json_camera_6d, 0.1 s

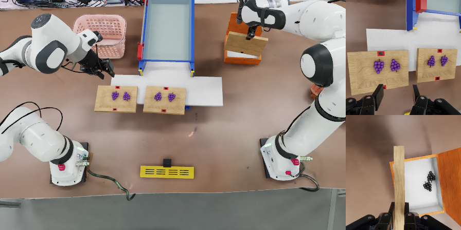R 390 -405 1291, 1 36 93, 23 -91 34, 17. L -280 -170 1078, 36 36 86, 93 -10 -34, 51. Camera 1267, -1 -38 -93
{"right": {"position": [0.390, -0.405, 1.291], "rotation": [-0.973, -0.212, 0.096, 0.232, -0.910, 0.343], "gripper": 0.017}, "left": {"position": [-0.280, -0.170, 1.078], "rotation": [0.033, -0.927, 0.373, 0.934, -0.104, -0.341], "gripper": 0.051}}

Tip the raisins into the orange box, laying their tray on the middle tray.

{"right": {"position": [0.401, -0.425, 1.300], "rotation": [-0.970, -0.219, 0.105, 0.243, -0.887, 0.392], "gripper": 0.000}, "left": {"position": [-0.280, -0.170, 1.078], "rotation": [0.033, -0.927, 0.373, 0.934, -0.104, -0.342], "gripper": 0.051}}
